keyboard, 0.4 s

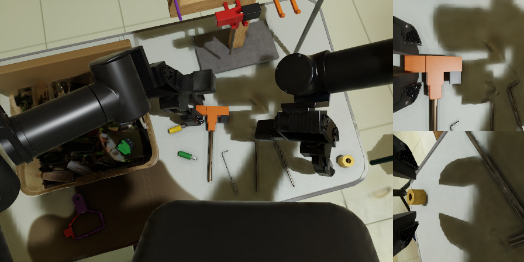R 352 763 116, 58 80 -15, 24 1 97, 50. L 10 797 250, 46 89 -2, -4 0 -100, 26. Camera 780, 0 97 23, 100 0 0

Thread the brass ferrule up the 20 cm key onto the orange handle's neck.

R> d15 f2 s3 k1 q1 l4 L> x26
